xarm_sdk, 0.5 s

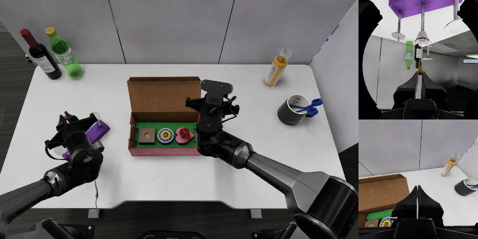R 395 -108 236, 86 -14 -50, -17 -99 -1, 0. L 318 323 213, 75 56 -35, -60 80 -3, 9. Camera -7 -13 853, 45 1 -89, 2 -100 0
right.set_servo_cartesian([394.8, -108.1, 235.5, -178.3, -60.1, -11.0])
right.set_gripper_position(0)
left.set_servo_cartesian([318.0, 322.6, 212.5, -175.4, 69.5, -138.6])
left.set_gripper_position(74)

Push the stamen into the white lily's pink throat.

right.set_servo_cartesian([394.9, -108.2, 235.5, -178.3, -60.0, -11.0])
left.set_servo_cartesian([317.0, 322.1, 191.8, -179.8, 69.9, -143.2])
left.set_gripper_position(17)
